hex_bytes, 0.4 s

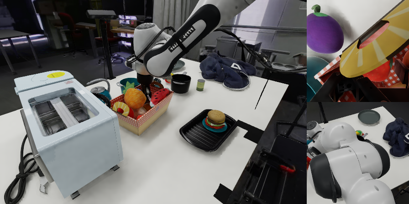R -39 399 663, -3 98 21, 22 21 -95, 59. Camera 444, 0 53 85, 100 0 0

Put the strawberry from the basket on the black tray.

801805800800800800540
